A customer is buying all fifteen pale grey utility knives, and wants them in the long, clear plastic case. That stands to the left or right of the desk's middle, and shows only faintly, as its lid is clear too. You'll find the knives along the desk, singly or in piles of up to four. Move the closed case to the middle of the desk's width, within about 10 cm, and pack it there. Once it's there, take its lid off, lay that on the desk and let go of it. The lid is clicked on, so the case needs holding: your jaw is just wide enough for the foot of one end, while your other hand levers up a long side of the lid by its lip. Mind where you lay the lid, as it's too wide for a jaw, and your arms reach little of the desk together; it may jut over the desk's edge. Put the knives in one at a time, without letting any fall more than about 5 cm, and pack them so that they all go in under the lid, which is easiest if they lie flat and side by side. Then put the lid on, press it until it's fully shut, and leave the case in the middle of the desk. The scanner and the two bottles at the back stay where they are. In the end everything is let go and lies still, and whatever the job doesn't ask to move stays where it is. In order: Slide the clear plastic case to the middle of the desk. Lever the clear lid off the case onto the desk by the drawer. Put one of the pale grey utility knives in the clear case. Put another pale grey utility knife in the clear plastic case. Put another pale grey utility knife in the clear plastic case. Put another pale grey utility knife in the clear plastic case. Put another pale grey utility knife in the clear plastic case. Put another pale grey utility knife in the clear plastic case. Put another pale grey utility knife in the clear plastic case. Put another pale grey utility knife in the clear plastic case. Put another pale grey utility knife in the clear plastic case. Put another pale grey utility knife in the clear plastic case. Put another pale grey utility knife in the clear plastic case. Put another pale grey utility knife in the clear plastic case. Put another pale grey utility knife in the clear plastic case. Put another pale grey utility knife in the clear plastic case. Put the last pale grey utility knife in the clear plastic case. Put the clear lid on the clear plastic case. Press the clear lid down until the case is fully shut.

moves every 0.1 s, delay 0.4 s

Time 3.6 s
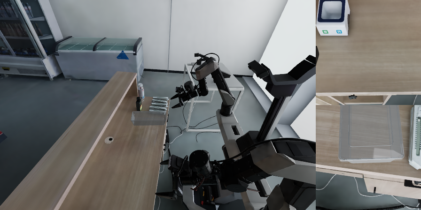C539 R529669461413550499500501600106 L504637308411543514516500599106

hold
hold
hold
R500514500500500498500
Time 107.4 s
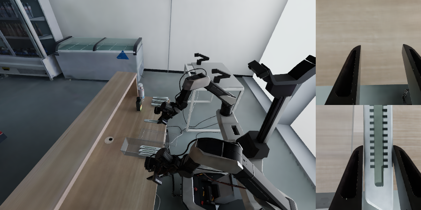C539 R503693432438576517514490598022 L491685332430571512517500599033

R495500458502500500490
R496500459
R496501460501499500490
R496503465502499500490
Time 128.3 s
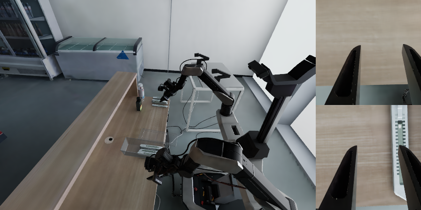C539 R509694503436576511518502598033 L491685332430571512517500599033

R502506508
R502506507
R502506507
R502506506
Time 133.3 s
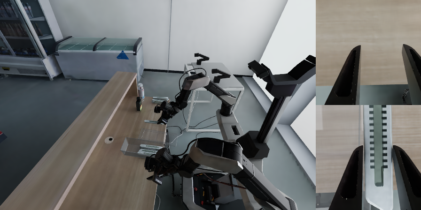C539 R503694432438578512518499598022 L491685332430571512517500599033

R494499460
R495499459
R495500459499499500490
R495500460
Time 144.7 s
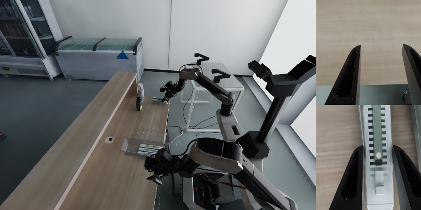C539 R513710523437576515523500597022 L491685332430571512517500599033

R491479462
R491480462
R491481463
R491484461501498501490
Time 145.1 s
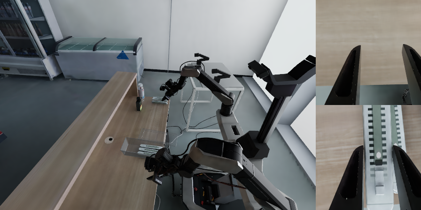C539 R514702516439578515525501597022 L491685332430571512517500599033

R492487460
R493490460502498501490
R493492459502498501490
R493493458
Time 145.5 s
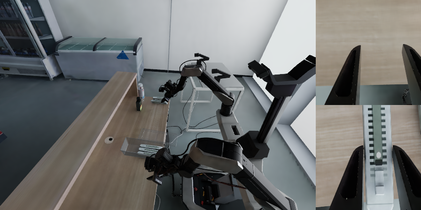C539 R512698504439578515524501597022 L491685332430571512517500599033

R493494459501497501490
R493495459501497501490
R494495459501498501490
R494495459
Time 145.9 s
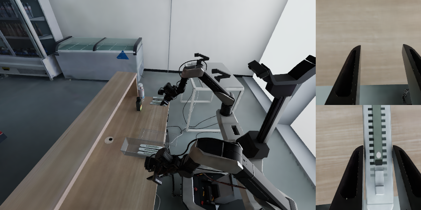C539 R510695489439577517524498597022 L491685332430571512517500599033

R494495458501498501490
R494495458502498500490
R494496459501497500490
R494495458
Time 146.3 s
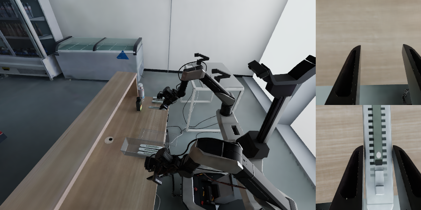C539 R508695475439577517523497597022 L491685332430571512517500599033

R493496459501498501490
R494496459
R494497458501498501490
R495498458502498500490
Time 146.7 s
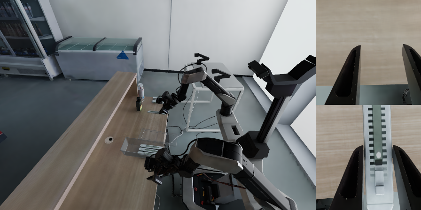C539 R506695461439577518522495598022 L491685332430571512517500599033

R495499459
R494498458
R495498458501498500490
R495498459
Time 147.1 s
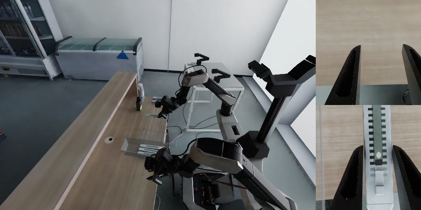C539 R504693448438576519521493597022 L491685332430571512517500599033

R495499458501498500490
R495499458
R495499459501498501490
R496499459501497501490
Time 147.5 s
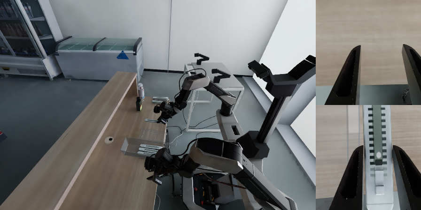C539 R502693436439576520520491598022 L491685332430571512517500599033

R496500458
R496500460501498500490
R496500459
R497501462501499500490
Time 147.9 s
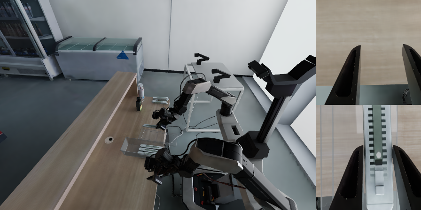C539 R501692421438576520519490598022 L491685332430571512517500599033

R497501465
R498502473501498500490
R498505480
R499507484
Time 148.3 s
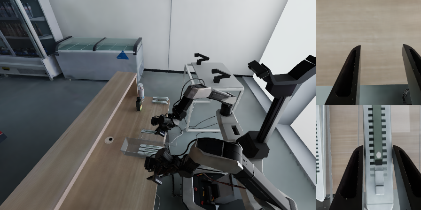C539 R499692406438576521518488598022 L491685332430571512517500599033

R499507486
R500506487
R500504489
R500503490
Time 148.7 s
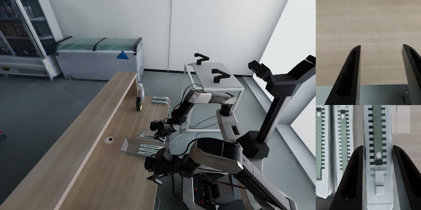C539 R498693397438576521516487598022 L491685332430571512517500599033

R500503490
R500503490
R500502491
R501501494
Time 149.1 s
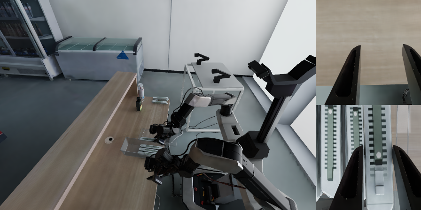C539 R497695394438576521516487598022 L491685332430571512517500599033

R501499497
R501498498
R500498498
R501498498
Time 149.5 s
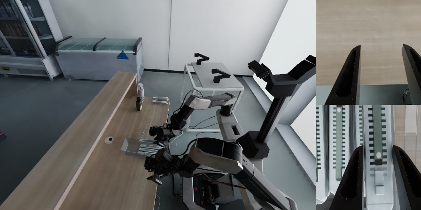C539 R497696391438576521516487598022 L491685332430571512517500599033

R501498498
R500498498
hold
hold
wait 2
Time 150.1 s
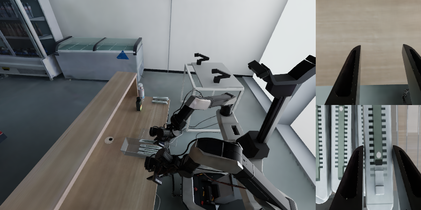C539 R497696391438576521516487598022 L491685332430571512517500599033

R499506500
R499513500
R500521501
R500527502
R501525502
R501522502
R500512502500501499514
R499505503500501499505
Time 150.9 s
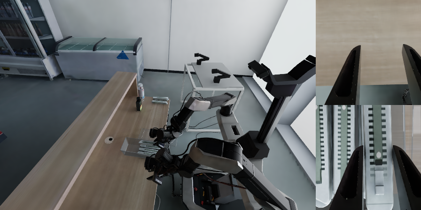C539 R497700390438575520516487598022 L491685332430571512517500599033

R499502503
R499502503
R499501503
R499501503
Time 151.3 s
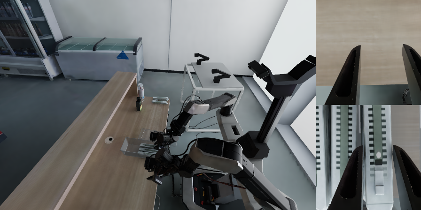C539 R497706390438576521516487598026 L491685332430571512517500599033

R499501503
R500483502
R500466501
R500460512
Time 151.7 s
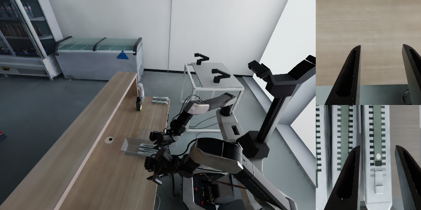C539 R497706390438576521516487598027 L491685332430571512517500599033

R499462524498500503500
R502477537
R503488543499502501500
R503493538
